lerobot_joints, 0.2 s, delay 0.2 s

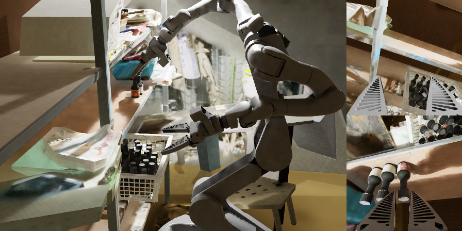R joints 82 -62 -154 -125 -31 11 55, 590 -303 122, 62 -14 -77, 21 98 0, 36. L joints 142 -17 -10 -167 -17 32 -11, 349 252 2, 92 -2 -39, 11 -94 31, 119. Camera 113 1715 652, 13 -93 -34, -99 -14 0
{"right_j1.pos": 82.0, "right_j2.pos": -61.5, "right_j3.pos": -154.5, "right_j4.pos": -124.9, "right_j5.pos": -30.6, "right_j6.pos": 11.1, "right_j7.pos": 54.6, "right_grip.pos": 30, "left_j1.pos": 141.7, "left_j2.pos": -16.6, "left_j3.pos": -9.6, "left_j4.pos": -167.1, "left_j5.pos": -17.5, "left_j6.pos": 32.0, "left_j7.pos": -10.8, "left_grip.pos": 99}

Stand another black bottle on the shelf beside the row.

{"right_j1.pos": 83.1, "right_j2.pos": -62.7, "right_j3.pos": -154.9, "right_j4.pos": -126.4, "right_j5.pos": -31.0, "right_j6.pos": 10.9, "right_j7.pos": 55.4, "right_grip.pos": 31, "left_j1.pos": 141.7, "left_j2.pos": -16.6, "left_j3.pos": -9.6, "left_j4.pos": -167.1, "left_j5.pos": -17.5, "left_j6.pos": 32.0, "left_j7.pos": -10.8, "left_grip.pos": 99}
